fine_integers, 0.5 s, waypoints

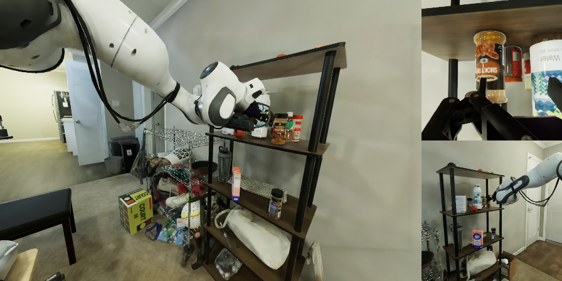R 874 -87 87, 89 -9 -46, 10 100 0, 72. Camera 289 -379 124, 67 71 -20, 73 -68 5
87402,-8657,8704,1007,20433,-636,7204

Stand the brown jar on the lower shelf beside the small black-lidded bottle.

88107,-10999,9292,1355,20849,-808,7251
